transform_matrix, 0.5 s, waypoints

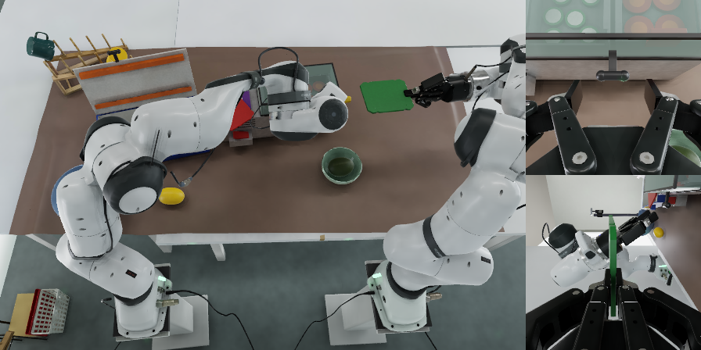R 448 -404 300, -12 99 -1, 0 -1 -100, 7. L 455 -120 196, 57 6 -82, 11 -99 0, 66. Camera -230 27 1163, 44 -1 -90, -2 -100 0
right matrix: 0.993 -0.001 -0.121 0.448 0.121 -0.006 0.993 -0.404 -0.002 -1.000 -0.006 0.300; gripper: 0.007
left matrix: 0.813 0.106 0.573 0.455 0.086 -0.994 0.061 -0.120 0.576 -0.001 -0.817 0.196; gripper: 0.066

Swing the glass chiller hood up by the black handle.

right matrix: 0.992 0.001 -0.125 0.448 0.125 -0.005 0.992 -0.405 0.001 -1.000 -0.005 0.302; gripper: 0.000
left matrix: 0.813 0.105 0.573 0.482 0.085 -0.995 0.061 -0.115 0.576 -0.001 -0.818 0.154
